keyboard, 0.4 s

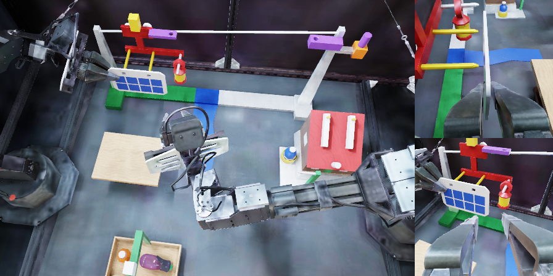R -52 567 329, -29 17 94, 96 -1 30, 24. L -209 650 489, 92 39 -6, -5 -2 -100, 3. Camera 838, 2 90 44, 100 -2 0

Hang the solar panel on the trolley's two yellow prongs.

L> w9 x3
